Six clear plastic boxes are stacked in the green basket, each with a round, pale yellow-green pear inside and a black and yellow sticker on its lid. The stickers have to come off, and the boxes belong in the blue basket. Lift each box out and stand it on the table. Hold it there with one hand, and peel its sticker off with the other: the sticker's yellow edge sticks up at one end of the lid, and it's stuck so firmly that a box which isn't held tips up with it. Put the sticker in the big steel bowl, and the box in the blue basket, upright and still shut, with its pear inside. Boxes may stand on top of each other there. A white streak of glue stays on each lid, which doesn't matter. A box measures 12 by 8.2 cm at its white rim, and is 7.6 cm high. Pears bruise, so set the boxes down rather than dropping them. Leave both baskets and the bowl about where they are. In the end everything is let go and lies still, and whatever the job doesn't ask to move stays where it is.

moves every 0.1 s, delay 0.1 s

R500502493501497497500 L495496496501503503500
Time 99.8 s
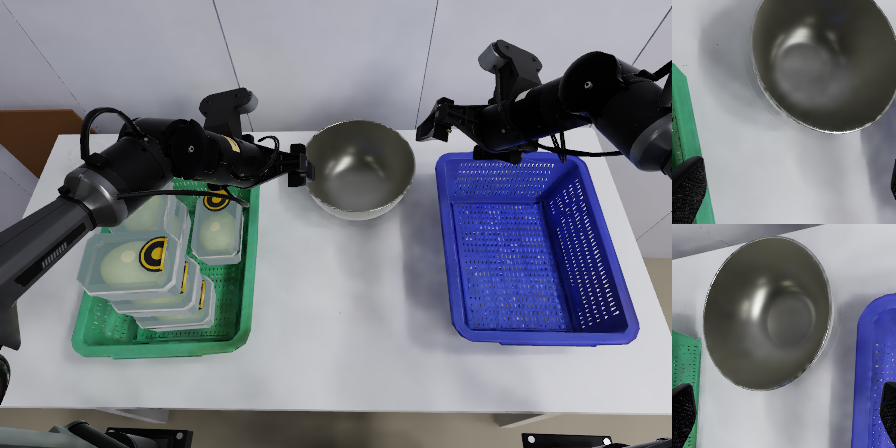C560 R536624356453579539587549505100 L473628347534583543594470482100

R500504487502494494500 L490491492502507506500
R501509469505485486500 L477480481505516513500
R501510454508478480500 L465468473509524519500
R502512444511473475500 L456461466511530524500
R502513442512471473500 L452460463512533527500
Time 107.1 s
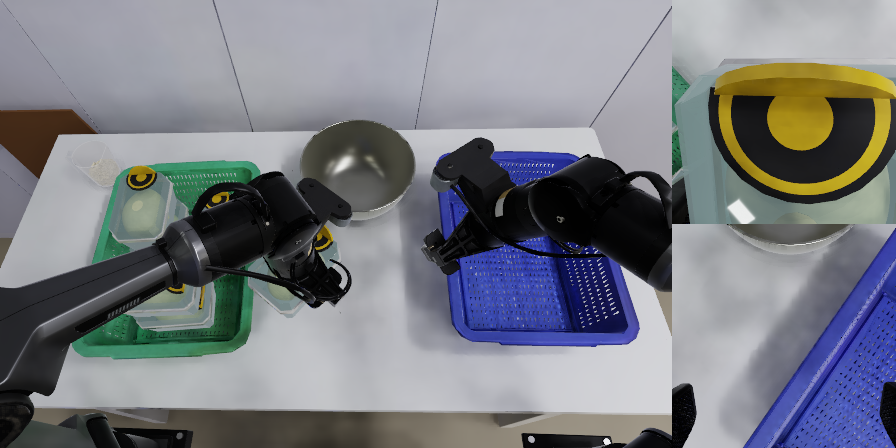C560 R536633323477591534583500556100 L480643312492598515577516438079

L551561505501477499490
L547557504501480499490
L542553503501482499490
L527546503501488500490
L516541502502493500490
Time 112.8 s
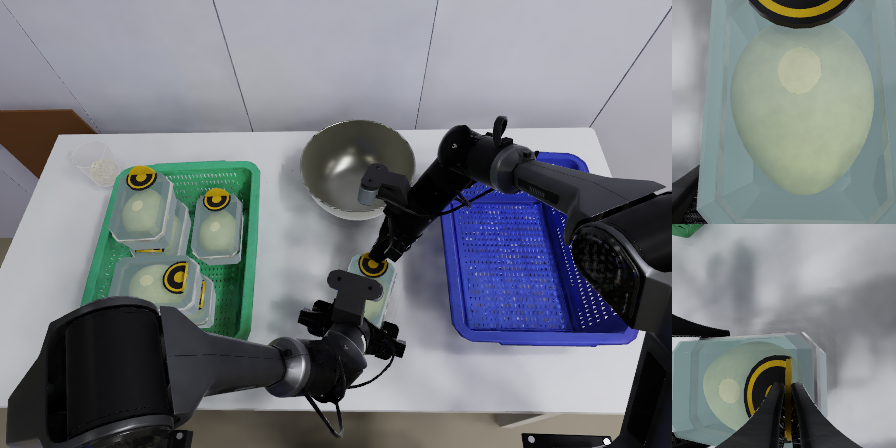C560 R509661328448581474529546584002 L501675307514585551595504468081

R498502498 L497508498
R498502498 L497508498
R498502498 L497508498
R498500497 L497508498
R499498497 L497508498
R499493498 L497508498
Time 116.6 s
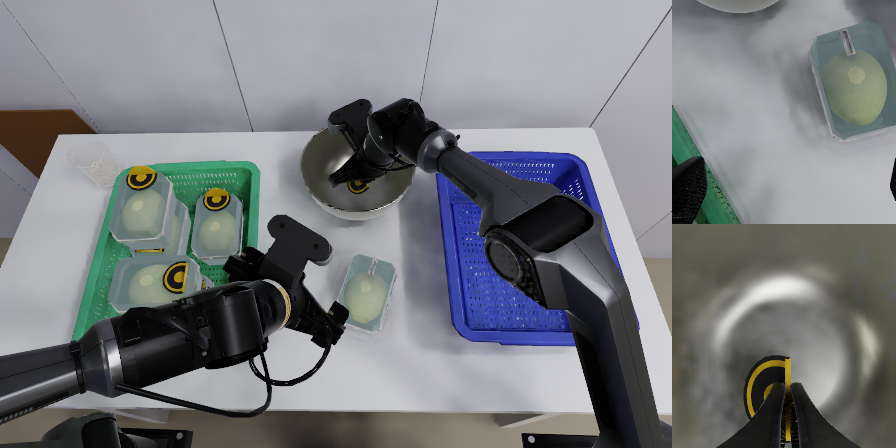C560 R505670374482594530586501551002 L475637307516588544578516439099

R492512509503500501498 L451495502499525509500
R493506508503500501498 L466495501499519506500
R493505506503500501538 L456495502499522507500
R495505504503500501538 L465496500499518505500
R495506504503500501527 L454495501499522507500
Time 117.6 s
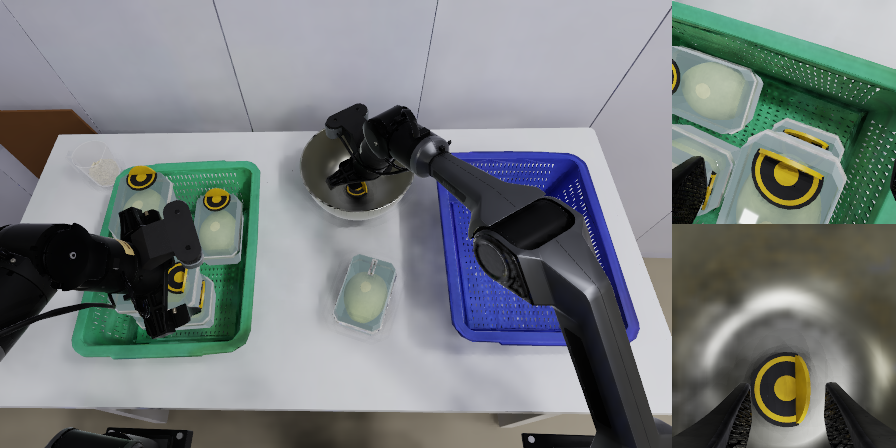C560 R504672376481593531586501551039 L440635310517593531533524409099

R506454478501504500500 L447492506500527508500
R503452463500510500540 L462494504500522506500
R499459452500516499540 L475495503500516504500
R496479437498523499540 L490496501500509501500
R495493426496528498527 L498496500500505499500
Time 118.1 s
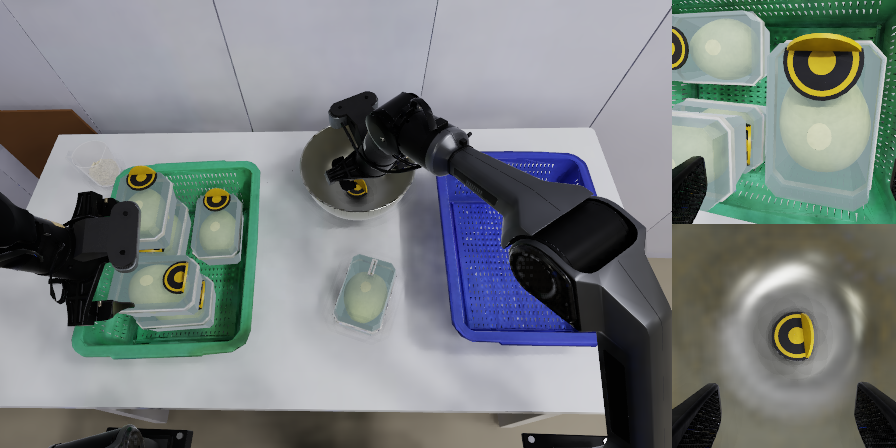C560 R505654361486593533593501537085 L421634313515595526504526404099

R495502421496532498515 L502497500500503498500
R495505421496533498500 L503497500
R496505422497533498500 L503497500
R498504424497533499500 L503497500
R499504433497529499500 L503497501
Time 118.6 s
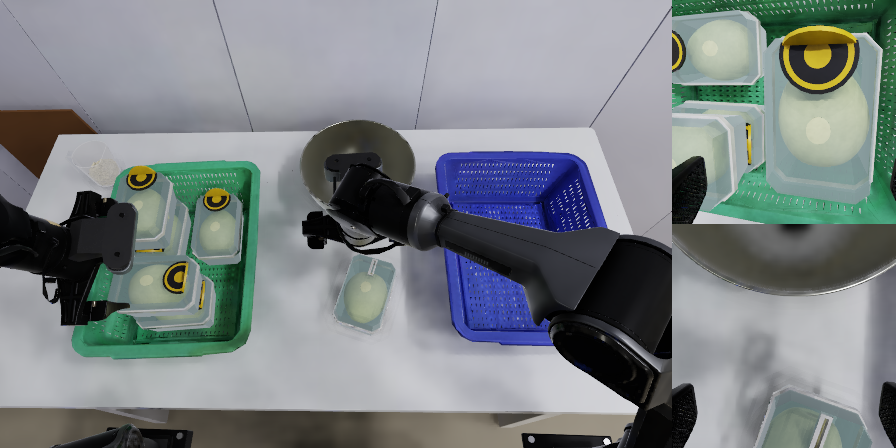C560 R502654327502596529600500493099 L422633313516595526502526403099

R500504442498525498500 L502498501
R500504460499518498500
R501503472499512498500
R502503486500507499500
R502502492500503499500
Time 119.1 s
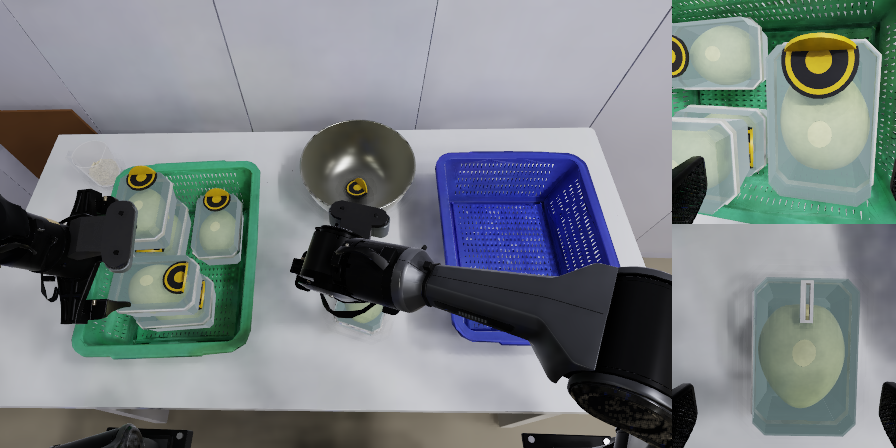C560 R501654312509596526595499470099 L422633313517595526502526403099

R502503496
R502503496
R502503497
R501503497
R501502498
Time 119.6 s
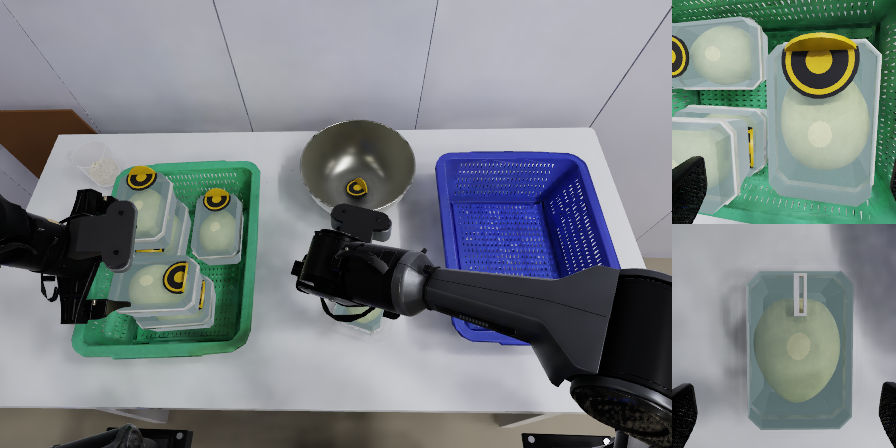C560 R501654311510596525595498468099 L422633313517595526502526403099

R501501498
R501501500
hold
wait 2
R502507503499500498500 L501505499495500500500
R504514506497501496500 L502511499490500500500
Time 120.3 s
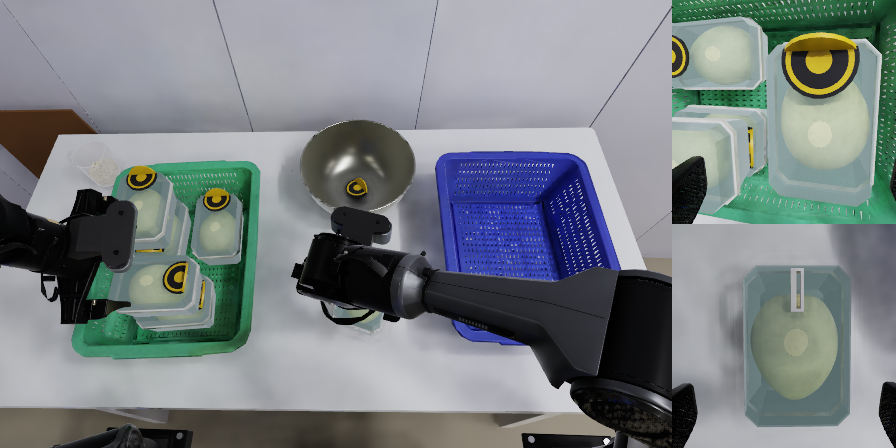C560 R501655310511596525595498468099 L422633313517595526502526403099

R507529510496501494500 L505525498483500499500
R509542513495501493500 L507536496478500499500
R508544513496500496500 L507542496481500500500
R505541513 L506543497486500501500
R502531510 L504534498493500502500
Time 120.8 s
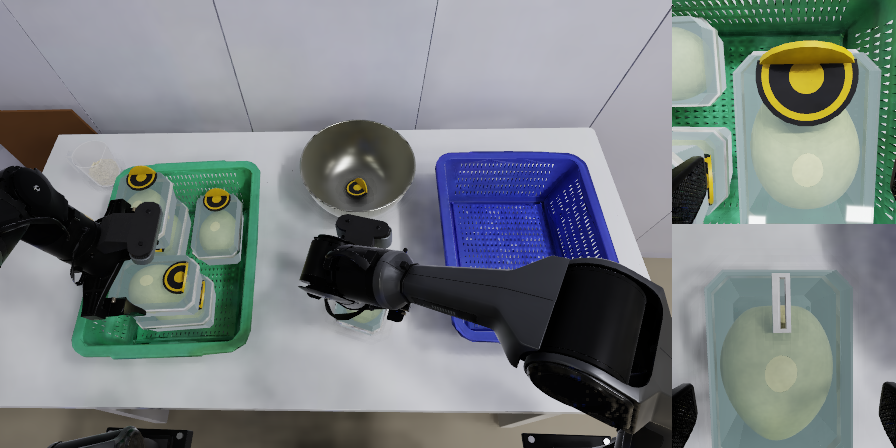C560 R505666313519596520594489467099 L425644313520598503502502400099

R501523507 L503527499497499502500
R500514505 L501515499
R500509504 L500508498
R500505503500500500469 L499503498500500501469
R500504502500500500469 L499502497500500501469
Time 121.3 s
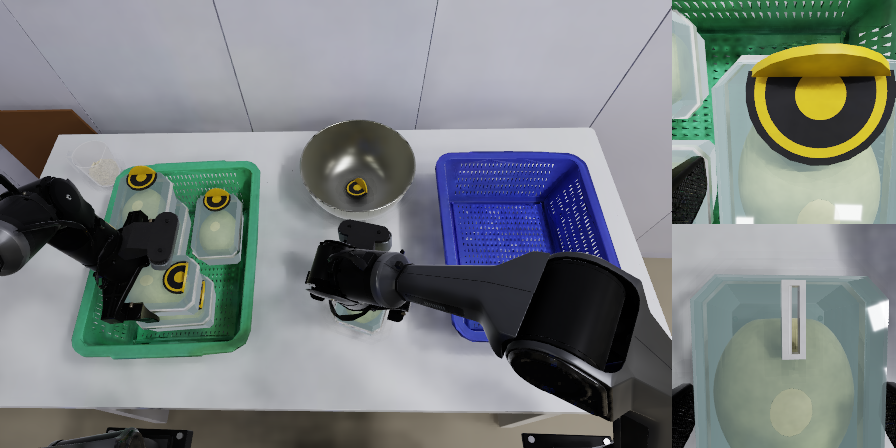C560 R505672314517596520594490468087 L426652313519598499502498400086

R500503502500500500481 L499501497500500501482
R500502502500500500486 L499500498500500501487
R500493502500500500486 L499491498500500501487
R500485502500500500486 L499483498500500501487
R501479503 L499477498501500501490
R499474503 L498474500504500501490
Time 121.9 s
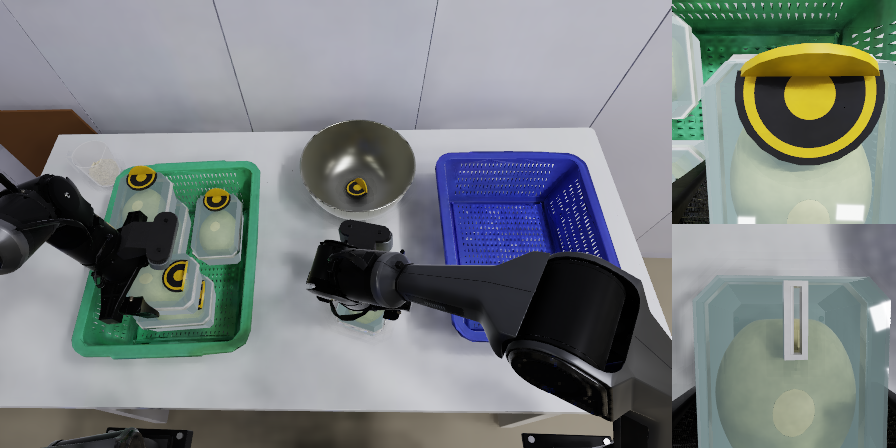C560 R506671314519596519594488468082 L426650312519598497502497400082

R496478504 L498481500504500501490
R495484504501500503490 L499488500503500501490
R496490504 L499492500
R496492504 L499493501
R496492504 L498493501
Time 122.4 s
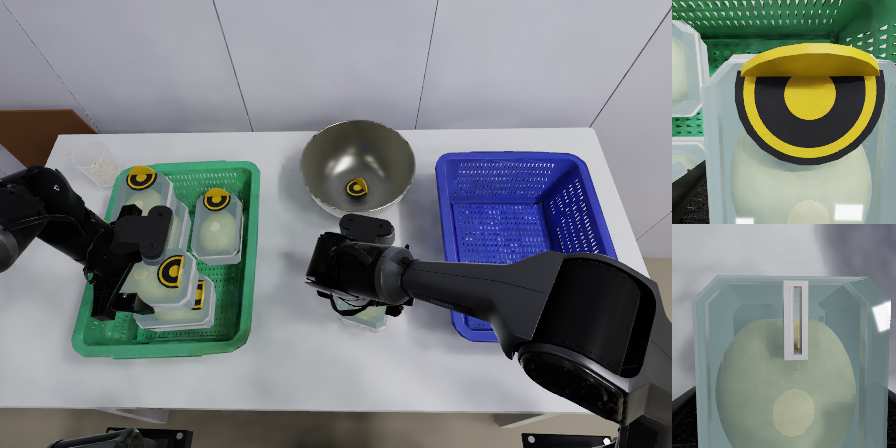C560 R507667314520596519594487468082 L426646312519598498501498400082

R496491504 L498493501
R496493504 L499495501
R498495503 L499497500
R499498502
hold
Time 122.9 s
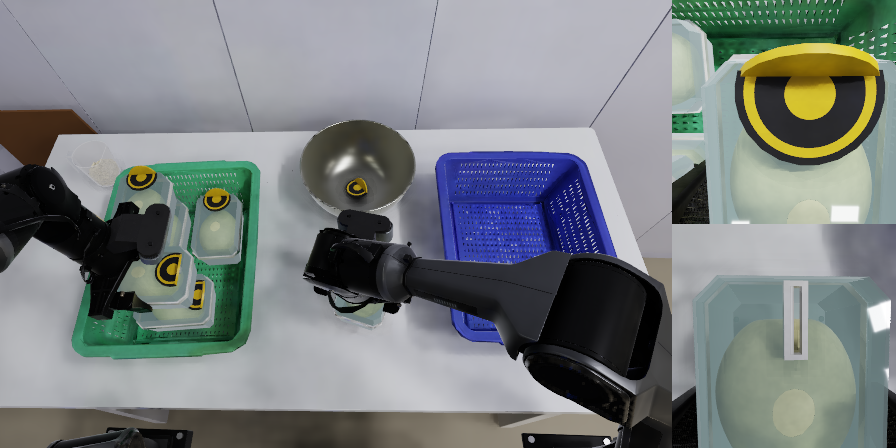C560 R505666315517596520594490468082 L426645312519598500501500400082

hold
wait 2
R505494502 L506499500500497500490
R510488504 L513498501500494500490
R523471510500498500490 L530494501500486500490
R534458515500496499490 L545491502500480500490
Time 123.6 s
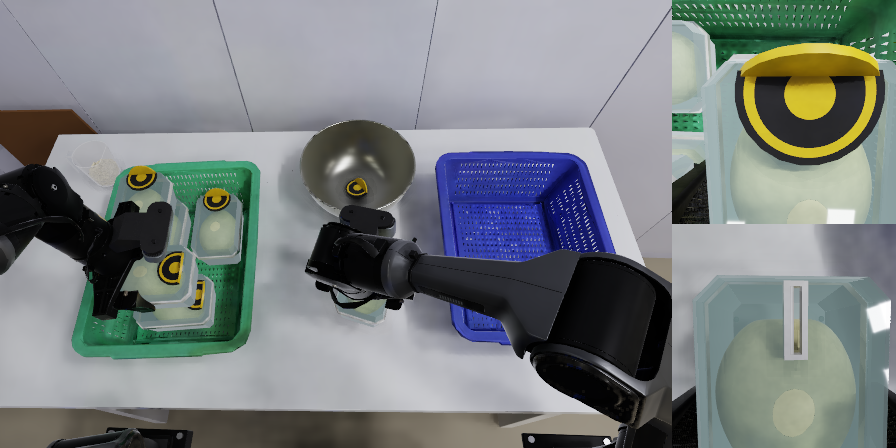C560 R507661316516597521594491468082 L429643312518598501508500400082

R544448518502495501490 L559489503500474500490
R549444520505494502490 L565488504500470499490
R554449522506493502490 L568487505501467499490
R558455524506493501490 L570487507502466499490
R565474528501492498490 L571492507502465499490
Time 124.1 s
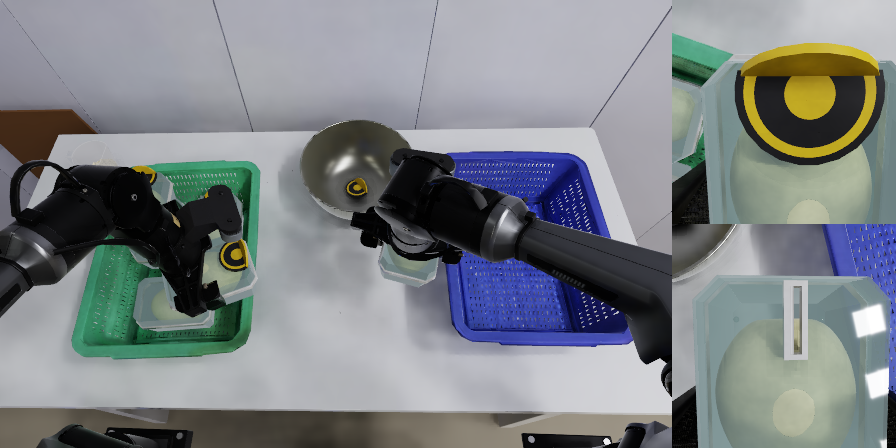C560 R524640325511596527596496474082 L452639311515599505541498409082

R569489530497491495490 L571497508501465499490
R569511530494490494490 L569511508501467499490
R566525529493490496490 L567523508501469499490
R561537529495490498490 L562538507502472499490
R556545532499490500490 L558546507502474499490
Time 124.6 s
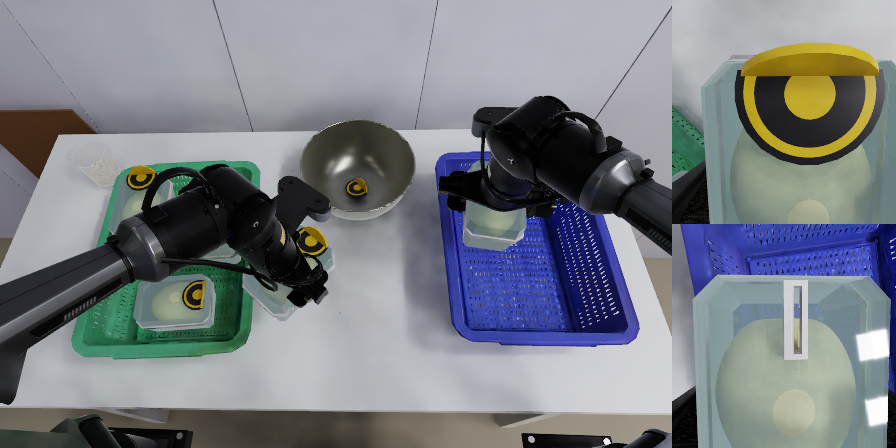C560 R554638336514596522598490483082 L479642312509599510577500436082

R554551532501490501490 L553550507502477499490
R553552532501490501490 L550551506502479498490
R547550530502491501490 L543548506503483498490
R542547528502492501490 L537544505503486498490
R526544520502494501490 L525538504503492498490
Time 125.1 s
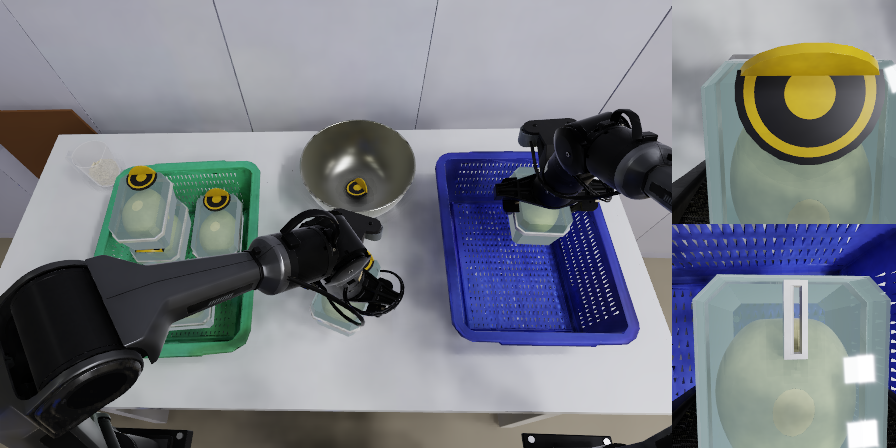C560 R578656346512597521599489494082 L498663312502599512593502463082

R513542513502496501490 L516533504502496497490
R503535508503498501490 L510525503502499497490
R498529506503499501490 L506521502
R497519505 L503515501
R498511505 L501512500
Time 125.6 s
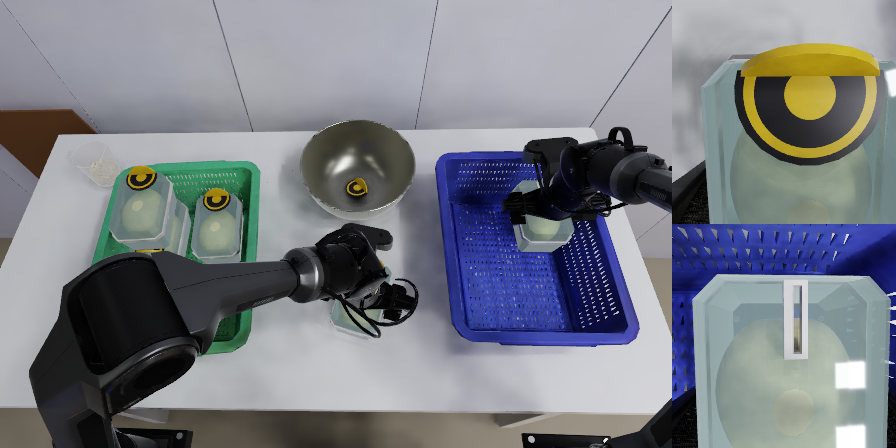C560 R584669349510597521599490498082 L503672313504599515595500470082

R498507504502499501514 L499511498500502501519
R497507503501499501507 L498511497500502502519
R497507503 L498510497500502502513
R498507502 L498509497
R498507501 L499506497
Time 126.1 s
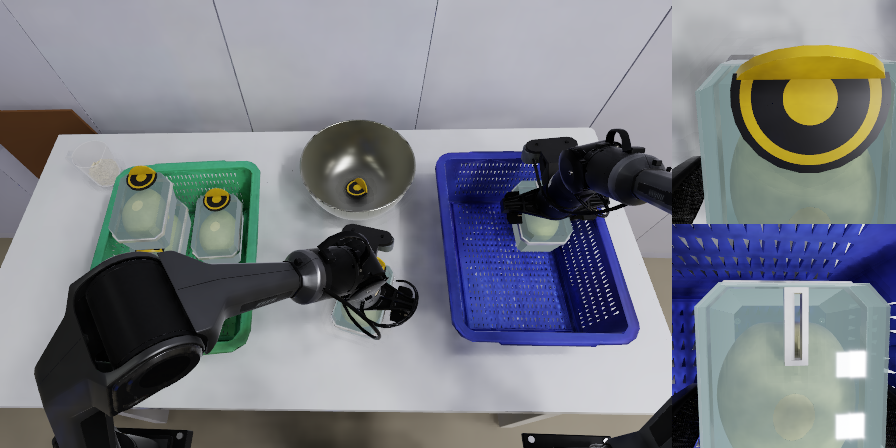C560 R584670351510597524599490498089 L503674313504599516595501468099

R498507499 L500503498
R499505498
R499494497 L499499498503500499500
R499483497 L498499496506500498500
R491461495499496502500 L497497490515500496500
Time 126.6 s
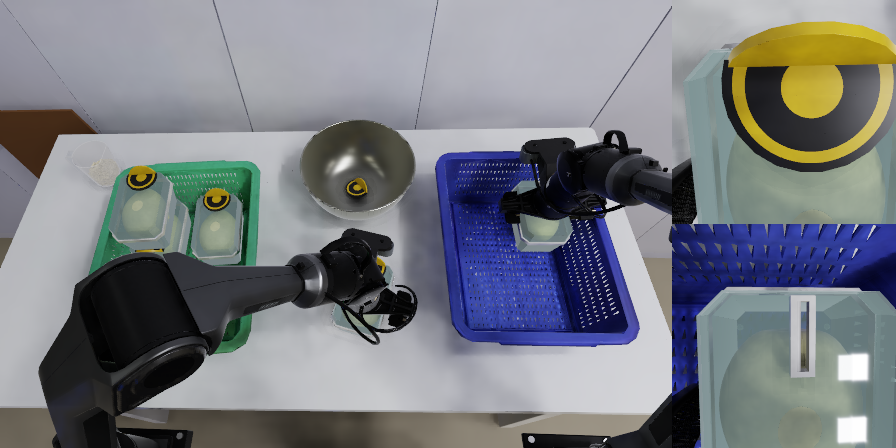C560 R583671351509597523600491498089 L502676312503598517595503468099

R482439494499491504500 L497493486522500494500
R461437488497481509460 L499490486524500492500
R443447482495472514460 L500490488523500492500
R426468475493464518461 L501490493517500493500
R418482471493459520480 L501491497512499494500
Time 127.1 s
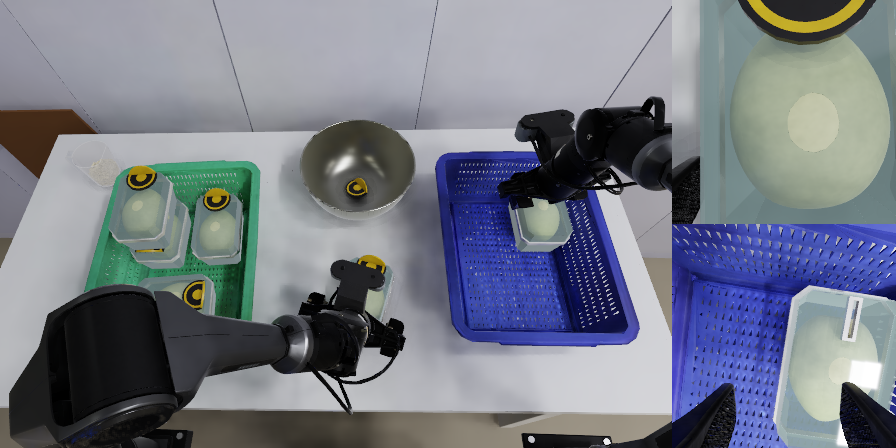C560 R571653348494598521598502519050 L500676306509590542594506467099

R415491470493457521492 L501492500507499496469
R415494470493457521500 L500493502504499498469
R415497470493457521500 L500493503503499499482
R416499469492457521500 L500493503502499499488
R426499471495462520500 L499497503502499499488
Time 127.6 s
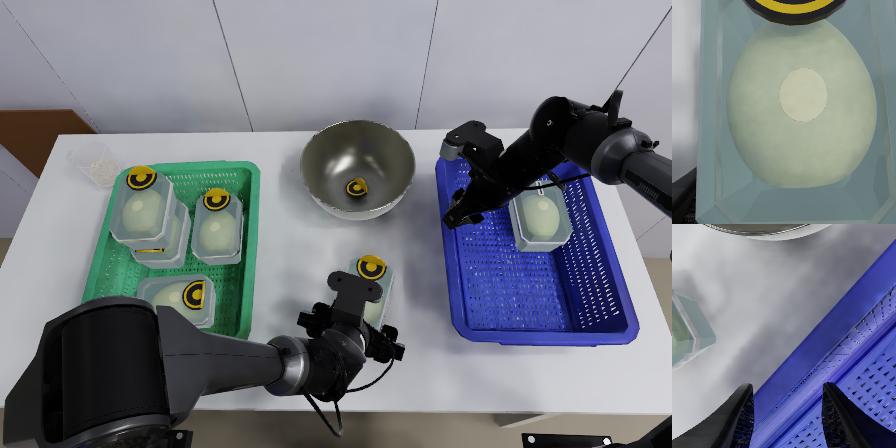C560 R538650338460592499568530567036 L501675305513587548594504467081

R435498474498466520500 L499500503502499500488
R454497480501475516500 L499503503
R467496485502482512500 L500504503
R482495490501489507500 L499504503
R490495494500494504500 L499504502
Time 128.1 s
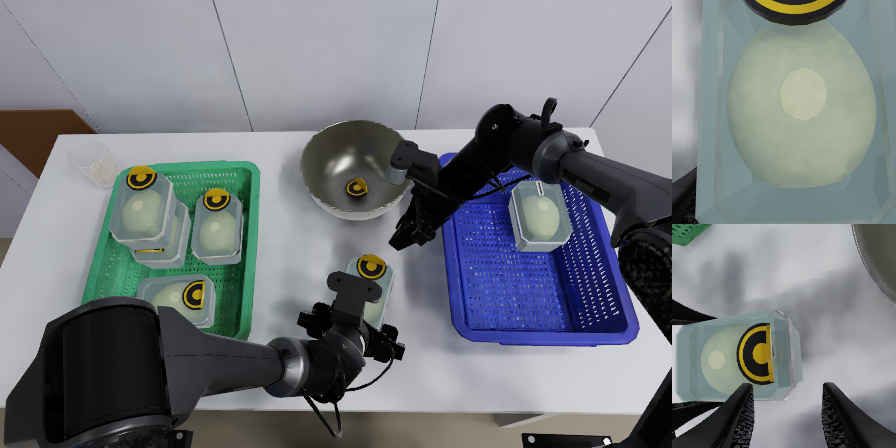C560 R517652331446582482532541586036 L501675306514586549594504467081

R495495495499496502500 L499504502
R497496495498497501500 L498504501
R497496495498497501500 L498504501
R497496494498497501500 L498504501
R497497495 L498503501
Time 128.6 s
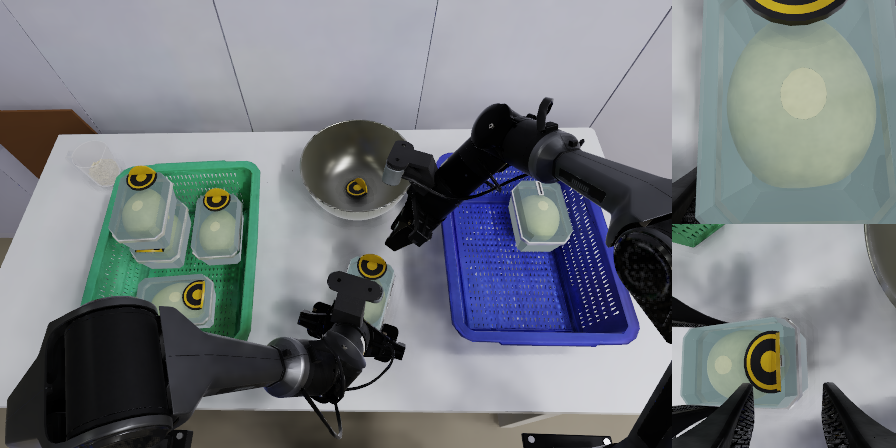C560 R516651331445581480529541586036 L501675306514586550594504467081

R498498497 L498503501
L498503501
L498503501
L498503501
L498503501
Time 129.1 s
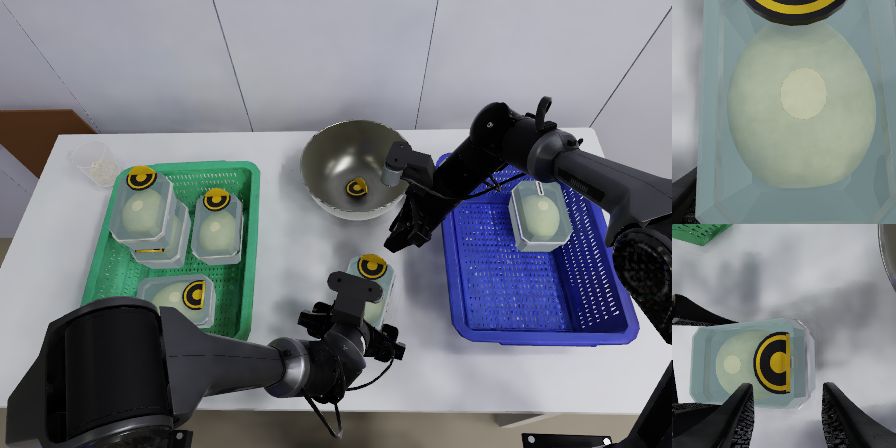C560 R515650330445580478527542587036 L501675306514586550594504467081

R497505499499500499500 L498505501
R493510498497500498500 L498507501
R488518495496499496500 L498507501
R484525493495500495500 L498507500
R485525494497500496500 L498506499
R488523496499501497500 L498506499
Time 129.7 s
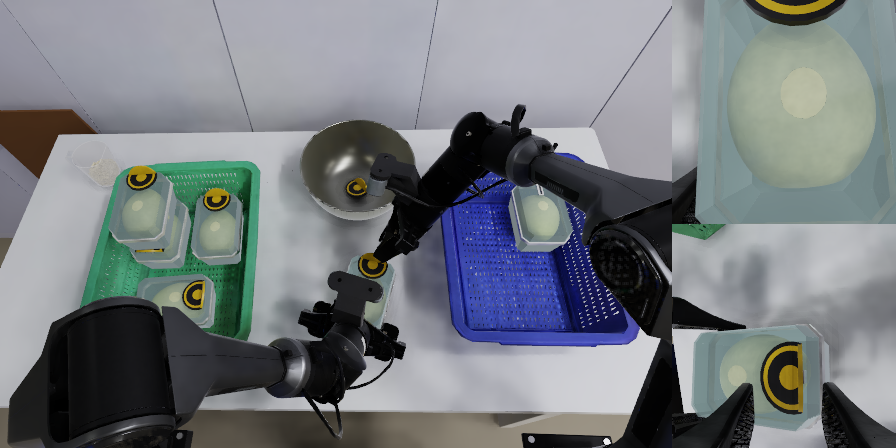C560 R510657327448580471526547584036 L501675306514585551594504467081

R493516500 L498507499
R496512501 L498507499
R498508501 L498506499
R500506501 L498506499
R501505501500502499464 L498507499
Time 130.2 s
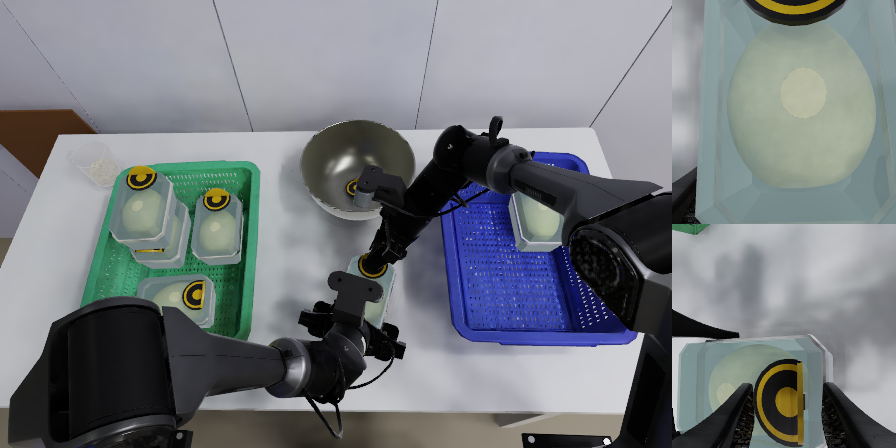C560 R507660326449581472526546585036 L501675306514585551594504467081

R501504501500502499464 L498506499
R501504501500502499479 L498506499
R500502497 L498507498
R500502496 L498507498
R500502496 L498507499
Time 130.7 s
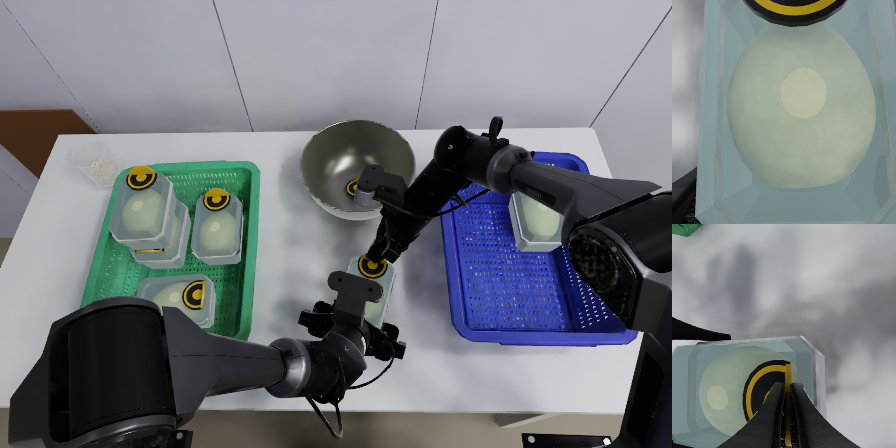C560 R508661328448582474528545585002 L501675306514585551594504467081

R500501496 L498506499
R500500496 L498506499
R500498497 L498507499
R500492497 L498506499
R500486497 L498506498
R500478498500499500498 L498507498
R500470498 L498507499
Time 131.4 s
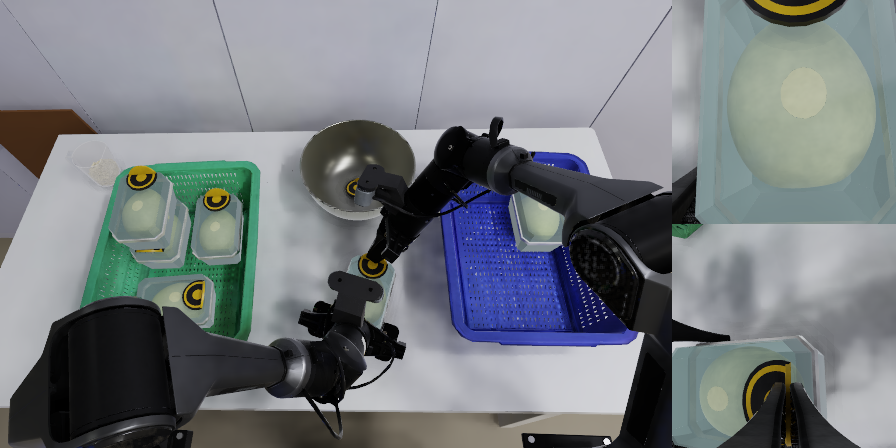C560 R508661328449582474530545584002 L501675306514585551594504467081

R500464499502498503498 L498506499
R500463501505498505498 L497506499
R502472509507499504498 L497507498
R502482510506500503498 L497507498
R502489510504500502498 L497507498
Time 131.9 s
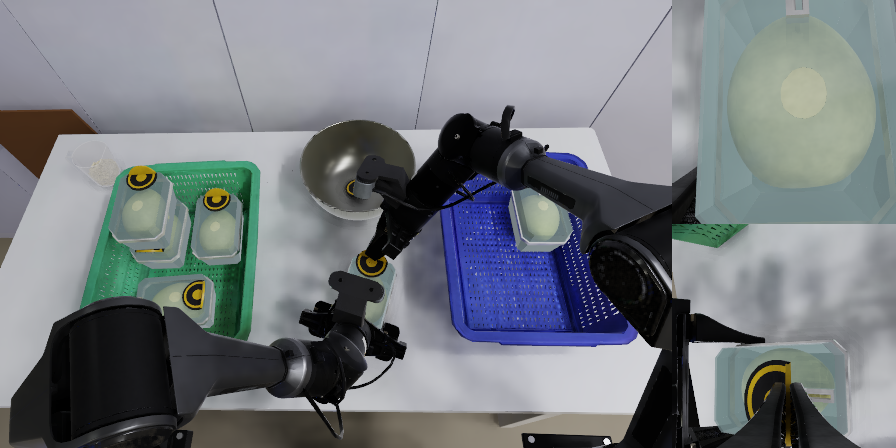C560 R507652325447581473527546584002 L502675306514585551594504467081

R503491510504500502498 L497506498
R503491510504500502498 L497506498
R502491511505501502498 L497507498
R501492509504500502498 L497506498
R501494507503501501498 L497506498
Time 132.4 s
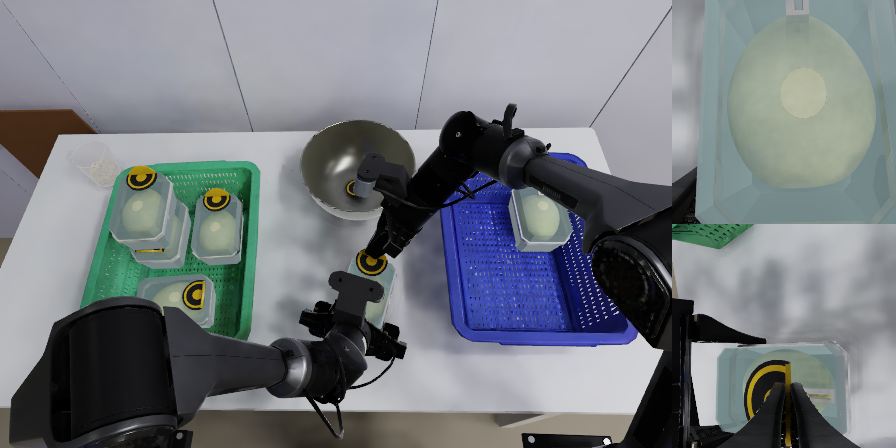C560 R507651325447581474526545585002 L502675306514585551594504467081

R501497505 L497507498
R501499502 L497506499
L497506499
L496507498
L497507498
R499499509502504498498 L499503499499500500520
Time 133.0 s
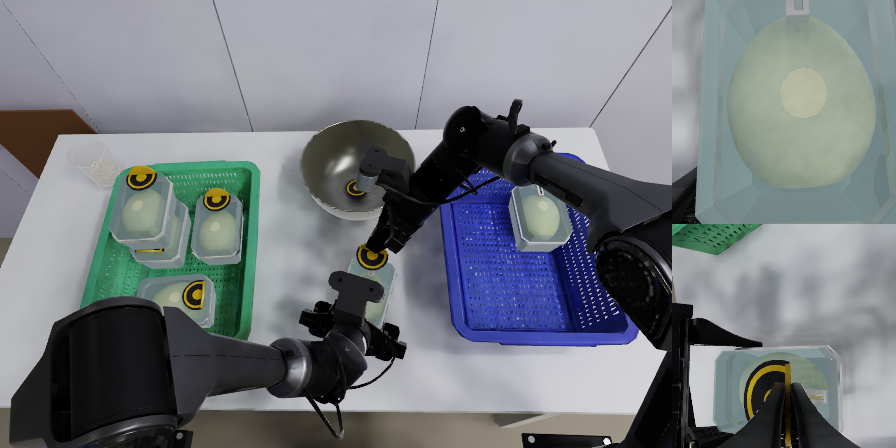C560 R507650327446581475526544586002 L502675306514585551594504467081

R499497516503507497498 L500500500500500500520
R497493537508517492498 L499492497500500500513
R497491554511525488498 L498482495
R496492568514532485498 L497460489
R495496572514534484498 L495441486
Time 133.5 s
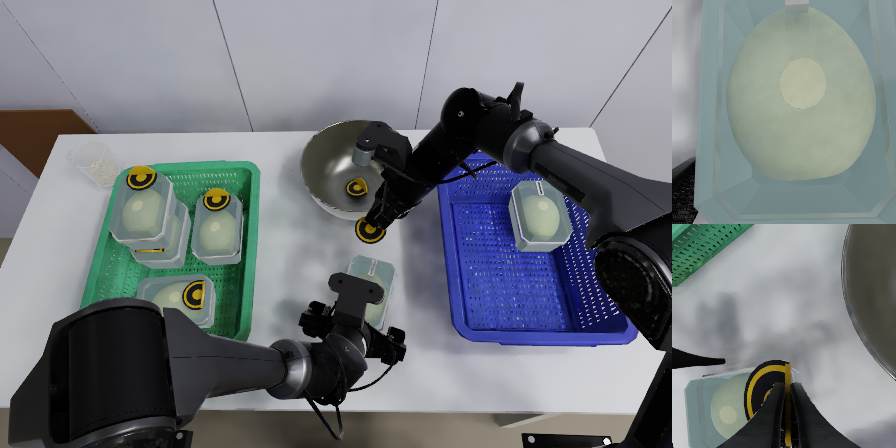C560 R507644342451587497550530581002 L501673305514585550594504467099

R495516571514534484498 L494426489
R496532569513533484498 L495420494
R495551561511528487498 L482427504498498500500
R493561553509523489498 L468437512497497500500
R491559539507514493498 L448457521495495500500
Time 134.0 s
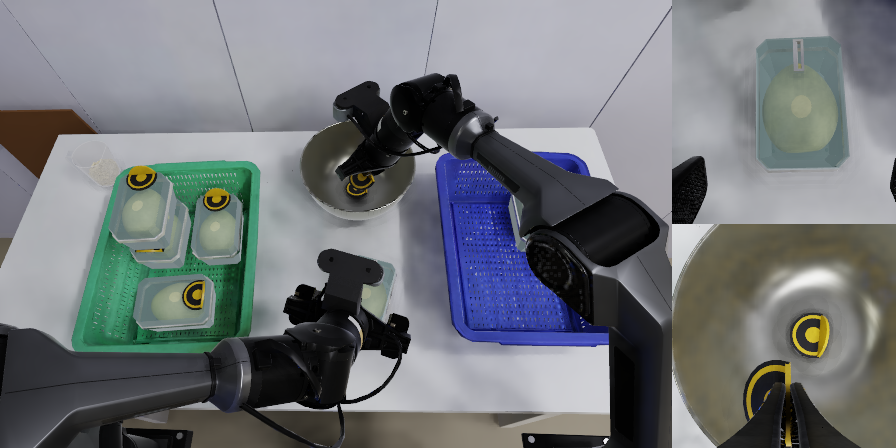C560 R506653367473593526582507557002 L498647303513585551595504468099

R489553528504507496498 L436471528494493500500
R490538518503502498498 L429483530493493500500
R491526512 L427489529492493500500
R493515507502499500538 L427491528492494500500
R494509504502499500538 L429491528493494499500
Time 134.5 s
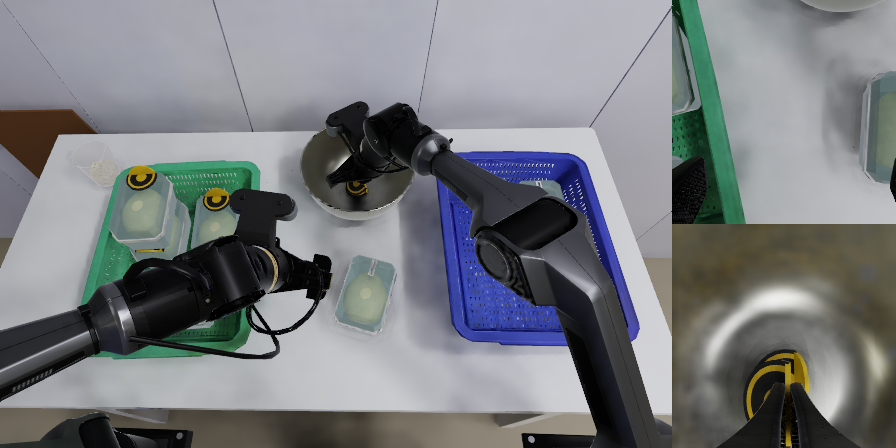C560 R504671376481593531587501550007 L471638316506590543598502481099

R497498499502499500527 L430491529494495499500
R499490496502500500508 L430491529494495499500
R503471485501501500500 L432489530495495499500
R506454476501502500500 L432488532495495498500
R503454461500509499540 L433491532494495499500
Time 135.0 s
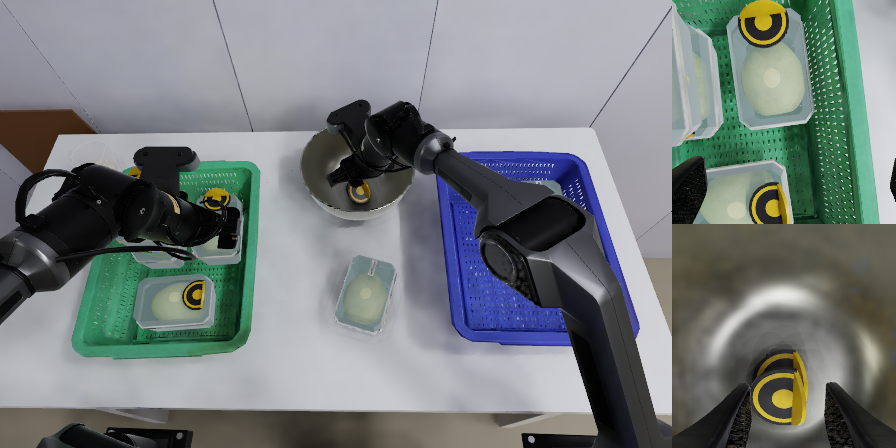C560 R504666374481593532587501549039 L441636329502594533600501493099

R500463449498515498540 L434492532494495499500
R498483434496523497540 L443493528495496499500
R497497423495528497527 L451494524496496499500
R497504419495531497514 L466495517
R498506419495532497500 L478495512
